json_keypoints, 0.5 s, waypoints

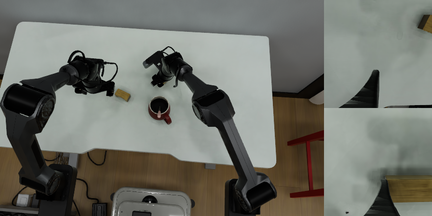R 459 -21 21, 13 13 -98, 69 -72 0, 57. L 335 219 140, 3 0 -100, -2 -100 0, 86. Camera -26 -32 1151, 30 1 -95, 7 -100 1
{"right": {"points": [443.7, -36.3, 138.5, 432.5, 7.0, 20.7, 485.7, -48.4, 20.3]}, "left": {"points": [330.7, 219.0, 260.3, 333.8, 166.1, 140.3, 335.6, 271.9, 140.4]}}

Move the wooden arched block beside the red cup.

{"right": {"points": [416.3, -113.7, 169.7, 429.2, -89.6, 51.5, 442.5, -123.0, 51.6]}, "left": {"points": [330.7, 219.0, 260.3, 333.8, 165.9, 140.4, 335.6, 272.1, 140.4]}}
